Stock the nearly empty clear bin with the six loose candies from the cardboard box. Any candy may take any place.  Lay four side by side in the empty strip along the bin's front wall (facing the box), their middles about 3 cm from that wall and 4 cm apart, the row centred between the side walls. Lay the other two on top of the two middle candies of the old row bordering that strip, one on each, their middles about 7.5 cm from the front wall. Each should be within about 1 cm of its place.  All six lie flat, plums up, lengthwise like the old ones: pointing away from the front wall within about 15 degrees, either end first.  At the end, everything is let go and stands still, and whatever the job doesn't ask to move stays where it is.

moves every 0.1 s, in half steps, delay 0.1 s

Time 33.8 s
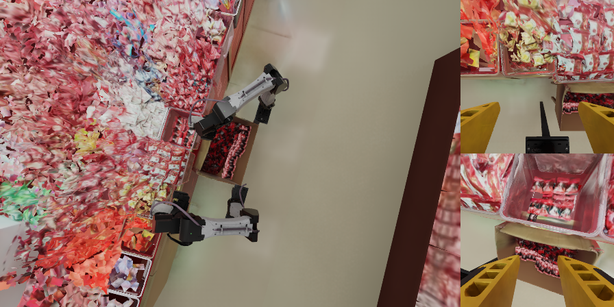C586 R469748293456589490506514599046 L439721208453587515528499596094

R553540488506480492500
R548546487503476491500
R550558487505472488500
R562570485508468485500
R564574482507464483500
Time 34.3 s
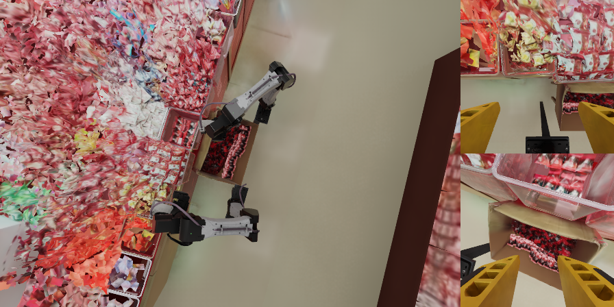C586 R480755292461591487494512599046 L439721208453587515528499596094

R562576485508464485500
R559574486508464485500
R560576490508462485500
R560576492508460485500
R555566494508464485500
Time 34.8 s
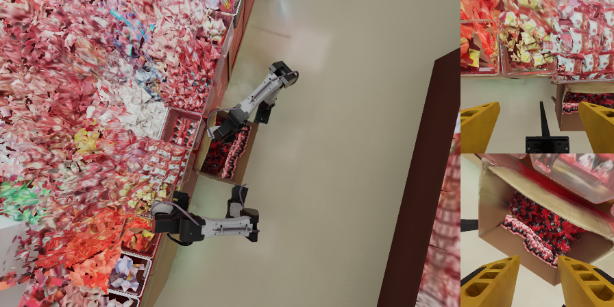C586 R491768290471594483474509596046 L439721208453587515528499596094

R556568497510460484500
R555572502510456486500
R547562504509464489500
R549562508511460488500
R551566509511456488500
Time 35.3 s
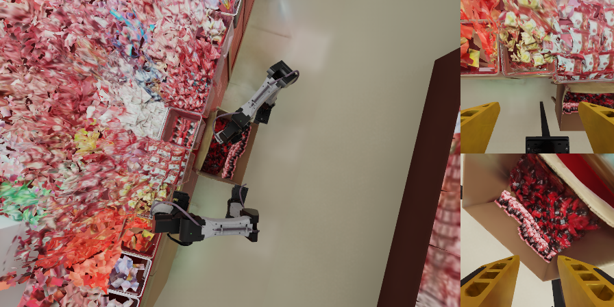C586 R502782291482597483451506587046 L439721208453587515528499596094

R543554510511464488500
R543556516513460488500
R543562518513456488500
R553576530517448486500
R555580535519446486500
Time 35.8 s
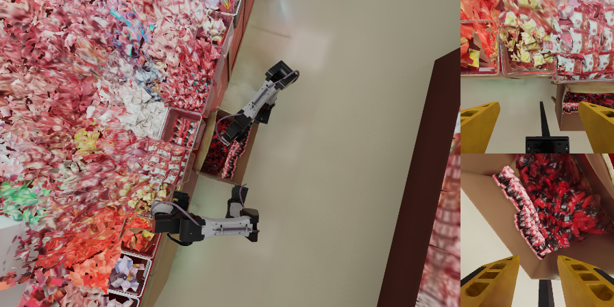C586 R508791294488598485432503573046 L439721208453587515528499596094

R552578540521444485500
R551576543521442485500
R549582544521442487500
R549586544522444489500
R543568537518458490500
